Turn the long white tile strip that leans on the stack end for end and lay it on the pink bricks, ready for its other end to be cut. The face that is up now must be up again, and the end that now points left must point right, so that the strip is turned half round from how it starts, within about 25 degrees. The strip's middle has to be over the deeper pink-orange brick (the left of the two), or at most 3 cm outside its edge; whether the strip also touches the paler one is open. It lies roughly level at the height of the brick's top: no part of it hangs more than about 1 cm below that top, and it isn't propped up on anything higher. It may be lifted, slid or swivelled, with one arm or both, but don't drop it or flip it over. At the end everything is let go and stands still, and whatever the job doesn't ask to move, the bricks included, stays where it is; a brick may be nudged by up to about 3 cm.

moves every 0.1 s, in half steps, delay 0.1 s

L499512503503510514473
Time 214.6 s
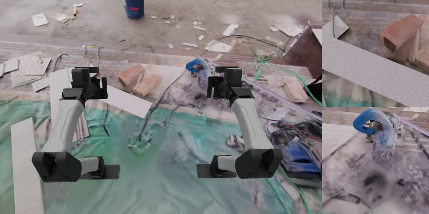C559 R574678377497568573600502503073 L427679374500568573600499501073

L499526507505520529473
L500548512509536552484
L501572511508548571506
L497582515510556584500
L489576522514560591500
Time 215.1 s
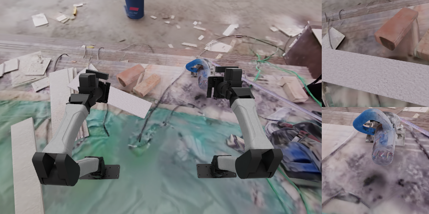C559 R574678377497568573600502503073 L428689375499565576594526478046

L486564528520562594500
L489554534526564596500
L492550534528564595500
L493548536528566595500
L496548539527562590500
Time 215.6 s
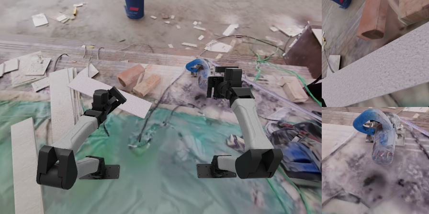C559 R574678377497568573600502503073 L427703378499559581558567453046

L499554539524558585500
L504556537521554575500
L508552535522550568500
L509532529520542553500
L508518523520532539500
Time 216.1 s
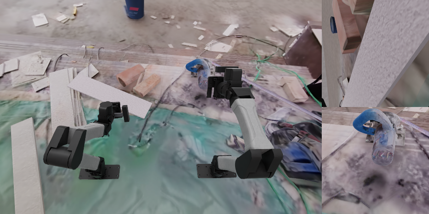C559 R574678377497568573600502503073 L426718383502553585504585447046

L507496517518522524500
L506490510514514513500
L503496501507508508500
L501510493500504504500
L499520489496504505500
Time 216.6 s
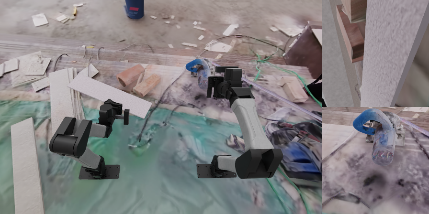C559 R574678377497568573600502503073 L427716387505544590488589457046

L499524487493502504500
L499524487492502502500
L499518489494502501500
L499510494
L499506498
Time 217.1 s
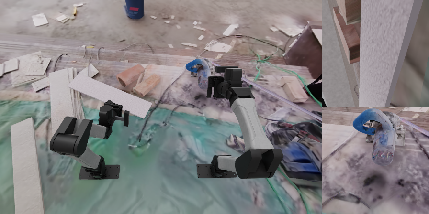C559 R574678377497568573600502503073 L427718386506545589486589456046

L500504500
hold
hold
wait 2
L501504506
L500508512
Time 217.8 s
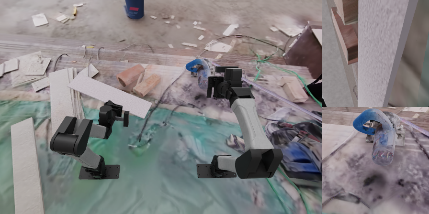C559 R574678377497568573600502503073 L427719385506546589486588455046

L502512524
L501506538
L504494553508498498500
L503488558512498498500
L504492548511500499500
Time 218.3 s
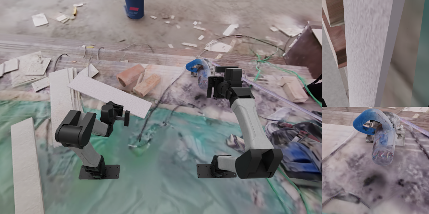C559 R574678377497568573600502503073 L427724389505550586485586451046

L501494538508500498500
L502494524505500497500
L502494515
L500496509
L502494508
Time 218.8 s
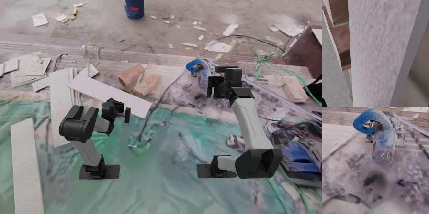C559 R574678377497568573600502503073 L427724394506548588485587454046

L502494508
L502494508
L502494508
L501496506
L500496504
L499496503
L499496503
L499496503
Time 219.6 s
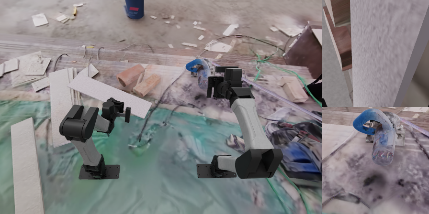C559 R574678377497568573600502503073 L427724394506547588486588454046

L499496503
L499496503
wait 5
L499494498503498496460
L498488497505496493460
L498472497513494490468
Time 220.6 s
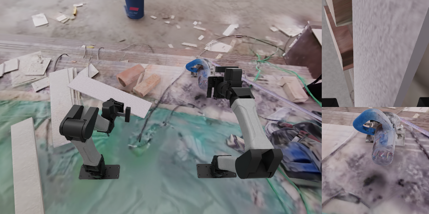C559 R574678377497568573600502503073 L428723395506545589486589456025

L496472489515492485485
L489468481517490486492
L489442481531490485493
L488406486544490485493
L487370493556490485493
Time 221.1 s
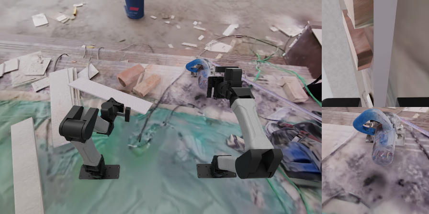C559 R574678377497568573600502503073 L429718395510537592486592464008

L486332503568488483493
L488336507564488483493
L486338512562488484493
L485340515562488484493
L486342517563488486493
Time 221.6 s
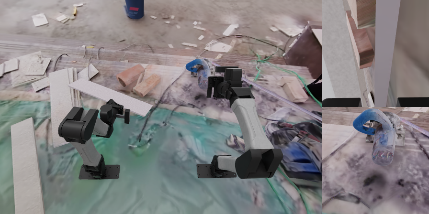C559 R574678377497568573600502503073 L429718393511535593487593467008

L486342517563488486493
L486342517563488486493
L486344517561490487493
L487350518560490492492
L488320520572490494492
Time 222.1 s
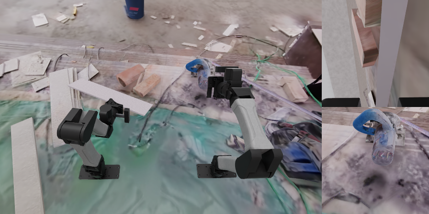C559 R574678377497568573600502503073 L429715392510532594493595469009

L490332519568492499492
L492346518564496501492
L496338518567498501492
L500350516562500504492
L501354518560500505492
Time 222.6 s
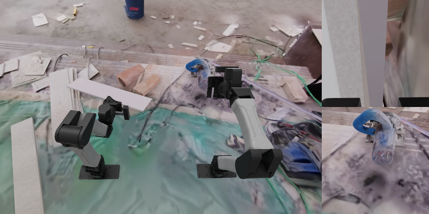C559 R574678377497568573600502503073 L427710393507525597498597475009

L503356517560502505492
L504338516567502506492
L505338518566504507492
L505340518566504507492
L507342517566504507492
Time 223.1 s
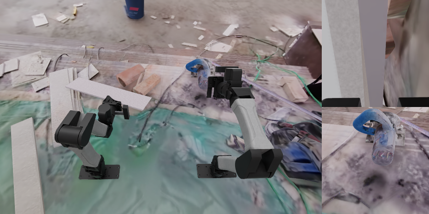C559 R574678377497568573600502503073 L426709393505524597499597476009

L510344517564506508492
L510344517564506508492
L510346517564506508492
L510348517562506509492
L511350516562506509492
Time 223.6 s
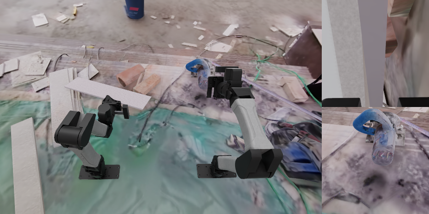C559 R574678377497568573600502503073 L426707393504521598499598479009

L511358515559506508492
L511370515555506504492
L511384512548506501492
L508396507545506498492
L506406503541504495492
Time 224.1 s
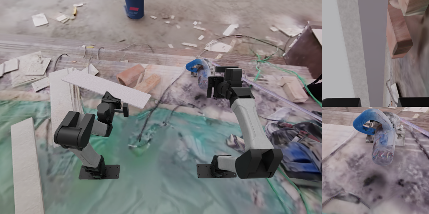C559 R574678377497568573600502503073 L427700395505514599494599486009

L503414501540502494492
L500418500537500493492
L500418500537500493492
L500418500537500493492
L504416520540508494492
L512414542540518494492
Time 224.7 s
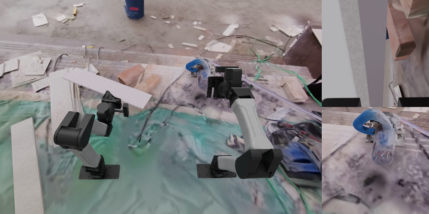C559 R574678377497568573600502503073 L427699395507513599493599488009

L522418572541534495492
L535430591537548497492
L547452593534560499492
L557466585533568502492
L566474578533572502492
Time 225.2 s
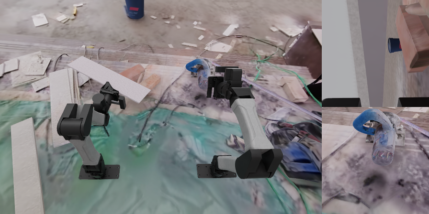C559 R574678377497568573600502503073 L427697412523507597495600494009

L568474572534576504492
L567470568537574505492
L566466564539572504492
L560480554535562506492
L554500543531554506492
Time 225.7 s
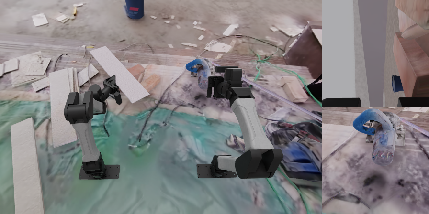C559 R574678377497568573600502503073 L433704431557503582496600499009

L544522521518540508492
L534542508509528511492
L522548495495518516492
L514552492486510519492
L508550493477504524492
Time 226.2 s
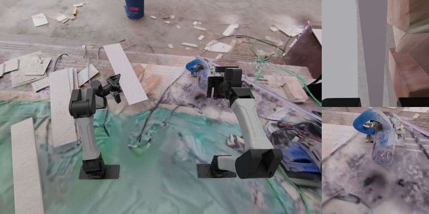C559 R574678377497568573600502503073 L439711437572505569493600500009

L505544493472502527492
L506520494475502525493
L504526491473500522494
L504536486477500513494
L503538485482498508494
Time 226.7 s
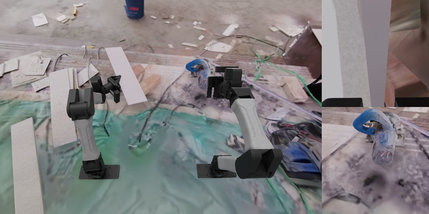C559 R574678377497568574600502503073 L439713437571523567478597490007

L503542485483498503494
L503542485482498501494
L502542483482498501494
L502542483482498501494
L502542483482498501494
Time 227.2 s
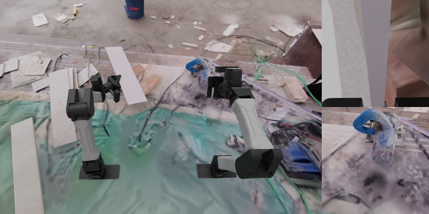C559 R574678377497568574600502503073 L439713437570524567476597490007

L501544486484498500494
L501544486486500499494
L501542486485500497494
L501542486485500497494
L503542485482492508530
L504542486477486517530
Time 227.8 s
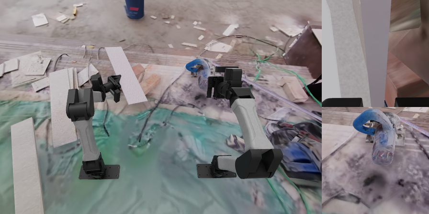C559 R574678377497568574600502503073 L439713437570526567475596489008

L492540482475478521526
L484526479477474520500
L470534471477476513500
L459534468481478506500
L458528471476480502500
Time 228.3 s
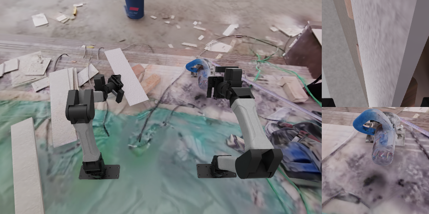C559 R574678377497568574600502503073 L437715435556540573464591478037

L456516474473478497500
L453510478458470491500
L454518475439464486500
L464548472422454479500
L471574461409448473500
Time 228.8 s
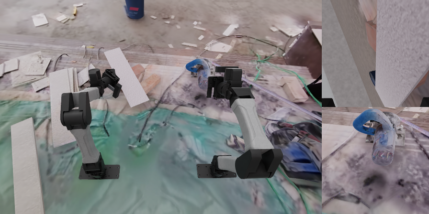C559 R574678377497568574600502503073 L429699437543541580462589475037

L478592453403440469500
L491594448399438467500
L498596444407442469500
L497608442414448473500
L493648438420460476500
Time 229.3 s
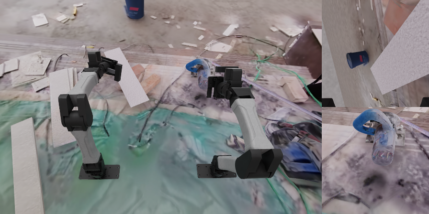C559 R574678377497568574600502503073 L425683440526554580480584450037

L493678438424470478500
L497688442430478482500
L501678449437484482500
L505656456446486482500
L507642459452488483500
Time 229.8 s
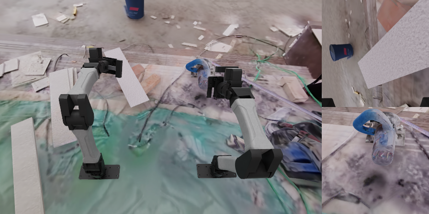C559 R574678377497568574600502503073 L423686437520564574488577437037

L506630462455488486500
L507608464463490486500
L506576469472494491500
L505540476483496494500
L504518486492498498500
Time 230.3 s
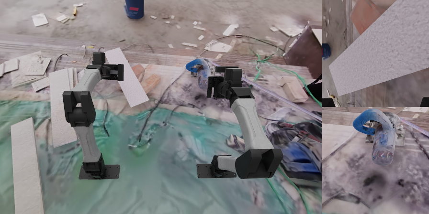C559 R574678377497568574600502503073 L424702433520575563496565424037

L503506494
L502504499
hold
L499496503
L499496503
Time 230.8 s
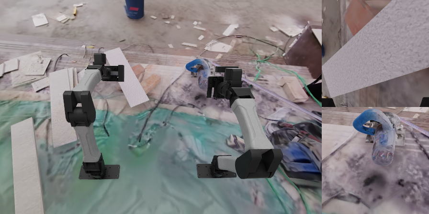C559 R574678377497568574600502503073 L424703431520577561498563422037

L499496503
L499496503
L499496503
L499496503
L499496503
L499496503
L499496503
L499496503
L499496503
L532498491497488490464
L566498479491476480464
L613498460483458466478
L646496446479444454500
L654492435474432448500
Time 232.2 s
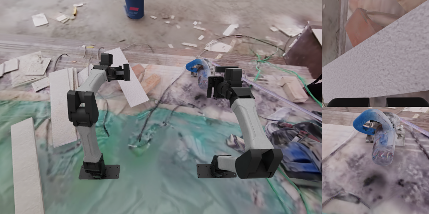C559 R574678377497568574600502503073 L436705429521578559509559420000

L647486432473424447500
L630484437475418447500
L623492445475418447500
L618510445472418449500
L622524443468422451500
